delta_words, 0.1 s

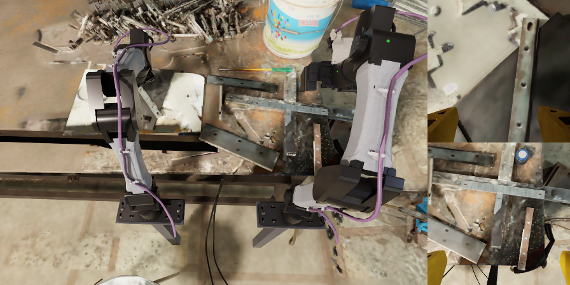R 300 519 461, -1 88 47, 100 1 -1, 93. L -284 723 636, -41 86 32, 73 10 67, 66. Camera 803, 1 88 48, 100 -1 0

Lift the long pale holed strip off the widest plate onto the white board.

R right 0 L right 20 up 23 away 15 tipaway 6 cw 9 tipright 3 close 1
